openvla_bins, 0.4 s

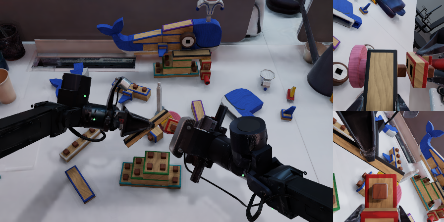R 40 46 654, -64 -30 71, 37 -93 -6, 31. L -45 29 693, 96 12 26, 24 15 -96, 31. Camera 707, 1 -64 -77

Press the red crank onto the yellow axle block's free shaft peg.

128 128 132 128 128 128 52 128 128 128 128 128 128 52
